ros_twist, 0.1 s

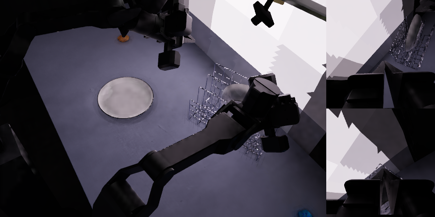R 688 -170 173, 92 11 -38, -19 -71 -67, 0. L 587 94 250, 80 -16 -58, -51 -68 -53, 0. Camera 159 -441 791, 34 54 -77, 84 -54 0

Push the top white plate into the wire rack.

right_twist: {linear: {x: -0.002, y: 0.011, z: -0.014}, angular: {x: 0.00, y: 0.00, z: 0.00}}
right_gripper: {position: 0.000}
left_twist: {linear: {x: 0.000, y: 0.000, z: 0.000}, angular: {x: 0.00, y: 0.00, z: 0.00}}
left_gripper: {position: 0.000}
